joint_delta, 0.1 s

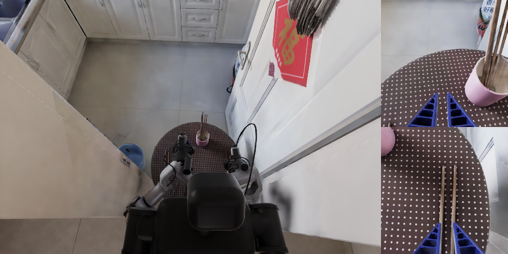R joints 3 -14 11 -136 -6 91 -77, 325 -205 110, 53 4 -85, 7 -100 0, 17. L joints -17 19 -38 -121 -17 75 44, 438 68 171, 82 -10 -57, -9 -100 4, 13. Camera 37 37 1314, 39 0 -92, -2 -100 -1

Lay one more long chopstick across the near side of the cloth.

R500500500500500500500501 L607497596425577519613499
